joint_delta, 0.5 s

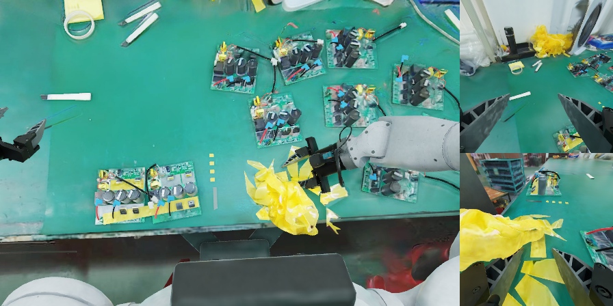R joints -23 -44 -48 -73 47 -39 29, 264 -140 18, -13 79 -60, 99 16 0, 47. L joints 138 -44 -135 -111 -40 28 -36, 359 411 254, 78 -28 -56, -34 -94 0, 83. Camera 95 19 898, 26 -1 -97, -5 -100 0

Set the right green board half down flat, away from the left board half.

R511503501483495512494509
